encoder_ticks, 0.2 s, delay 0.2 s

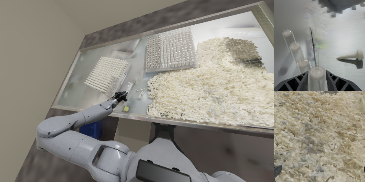R joints -5 40 -4 -99 60 10 64, 250 -492 206, 69 42 -59, 51 -86 -1, 82. L joints 120 28 -62 -110 -90 -30 -2, 412 356 63, 77 -31 -55, -43 -90 -9, 18. Camera 182 -4 725, 32 34 -88, 12 -94 -32
1993,2508,2005,921,2735,2157,2774,82,3413,2364,1342,801,1026,1705,2028,18

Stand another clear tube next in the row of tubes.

1993,2508,2005,921,2735,2157,2774,82,3450,2232,1306,880,1046,1657,1955,4
